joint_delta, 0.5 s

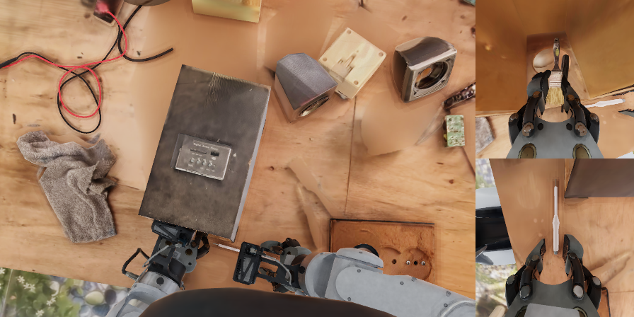R joints -45 -42 -5 -111 -57 -5 36, 203 -37 17, 6 52 -85, 99 -10 0, 33. L joints 125 -83 -68 -106 96 9 6, 271 104 75, 89 -24 -39, -26 -97 -1, 18. Camera 207 21 1054, 17 3 -98, 16 -99 0

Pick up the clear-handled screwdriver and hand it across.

R500500500500500500500467 L500500500500500500500518
